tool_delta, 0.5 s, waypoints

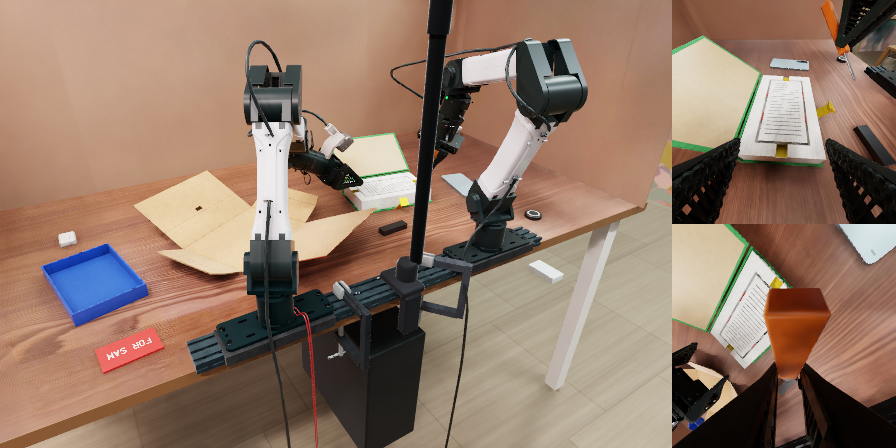R 231 435 1072, -22 95 23, 86 30 -41, 19. L 38 478 1100, 82 45 35, 39 -1 -92, 88. Camera 565, 0 49 87, 100 0 0

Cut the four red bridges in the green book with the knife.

R503495498504520476481 L449502532497500496501
